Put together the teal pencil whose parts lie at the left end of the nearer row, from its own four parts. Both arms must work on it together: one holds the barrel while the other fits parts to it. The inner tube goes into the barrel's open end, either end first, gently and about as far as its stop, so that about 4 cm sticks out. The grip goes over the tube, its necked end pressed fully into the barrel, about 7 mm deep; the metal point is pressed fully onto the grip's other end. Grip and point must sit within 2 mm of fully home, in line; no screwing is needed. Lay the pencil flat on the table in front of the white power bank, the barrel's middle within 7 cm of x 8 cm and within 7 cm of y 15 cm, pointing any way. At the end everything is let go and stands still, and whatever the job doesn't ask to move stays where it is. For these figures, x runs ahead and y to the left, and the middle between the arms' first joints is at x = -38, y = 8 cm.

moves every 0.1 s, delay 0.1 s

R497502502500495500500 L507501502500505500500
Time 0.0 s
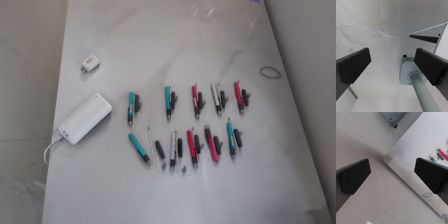C569 R584592237502599489423508563087e560584198 L379615248499600497600501506088e377592184

R495501506502490500500 L513501505500509500500
R490504509502480500494 L527502509501519501491
R486508512502471500494 L540504513501529502491
R482511515502465500491 L550505515501536503488
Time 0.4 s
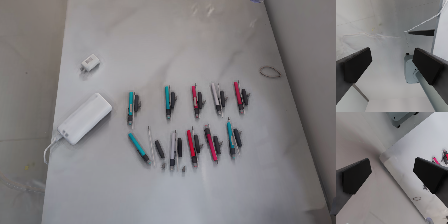C569 R581594239503600491410507543083e561586197 L388617250497600498598502482081e377592185

R479512517502460500492 L556505518502541502490
R478512517502459501491e524508495 L557506519503542502488
R479513516501459501492e528507497 L557506518503541502490e515491517
R481513516501458500491 L557505518503541501487e520490517
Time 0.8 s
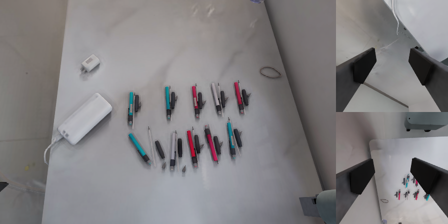C569 R571601245505600495402504483070e568589193 L412620258494600503568506427064e379588192

R479512517502458500493 L559505519503541501489
R479512517502459501491 L559505519504541501488
R479512517501459501492 L558504520504541500490
R479512518501459501490 L558504519503542499487e528489513
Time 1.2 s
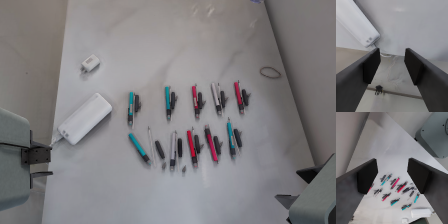C569 R561608251505600499432503426057e577590193 L437624266498599511508511401046e386583200

R479512518501459501492 L558504519503541499489e544495503
R479511517500459500491 L559506518503539498489
R479511518500459500492 L558507517502538497491
R479511519501459500491 L551512516501532497494
